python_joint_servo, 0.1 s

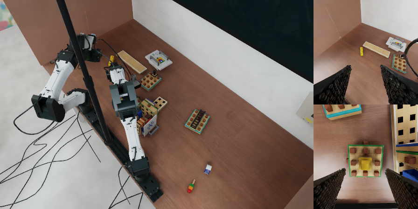R joints 66 124 99 -59 13 68, 216 136 72, 25 -1 -97, -4 -100 0, 89. L joints 35 34 45 -46 1 0, 190 376 261, 69 45 -57, 55 -83 1, 67. Camera -168 -549 1070, 38 44 -81, 76 -65 0
right.servo_j([1.155, 2.169, 1.727, -1.036, 0.234, 1.179])
right.gripper.move(0.089)
left.servo_j([0.607, 0.599, 0.782, -0.798, 0.019, -0.004])
left.gripper.move(0.067)

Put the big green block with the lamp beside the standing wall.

right.servo_j([1.153, 2.157, 1.720, -1.031, 0.234, 1.184])
right.gripper.move(0.090)
left.servo_j([0.601, 0.602, 0.799, -0.797, -0.007, -0.006])
left.gripper.move(0.066)
